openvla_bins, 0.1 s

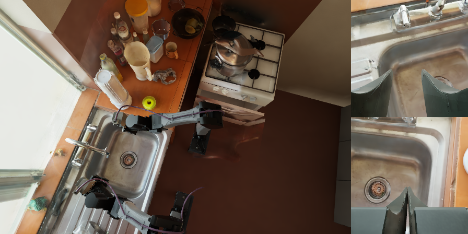R -272 56 1016, -86 4 51, 14 -94 30, 0. L -412 315 961, -75 -39 53, 54 -82 17, 41. Camera 1116, 0 -27 -96

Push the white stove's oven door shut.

144 114 129 128 130 138 0 137 132 123 134 123 136 184
